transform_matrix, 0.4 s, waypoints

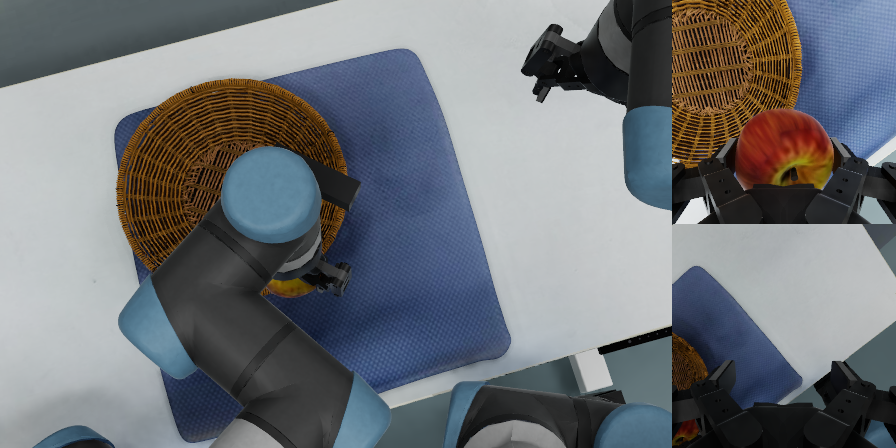R 330 -253 316, 0 -2 -100, -65 -76 1, 85. L 299 54 133, 0 0 -100, -66 -75 0, 75. Camera 106 53 1045, 24 -6 -97, -26 -97 0
right matrix: 0.763 -0.646 0.002 0.330 -0.646 -0.763 -0.016 -0.253 0.012 0.011 -1.000 0.316; gripper: 0.085
left matrix: 0.748 -0.664 0.000 0.299 -0.664 -0.748 0.003 0.054 -0.002 -0.002 -1.000 0.133; gripper: 0.075

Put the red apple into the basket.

left matrix: 0.748 -0.663 0.000 0.424 -0.663 -0.748 0.004 0.089 -0.003 -0.003 -1.000 0.071; gripper: 0.035
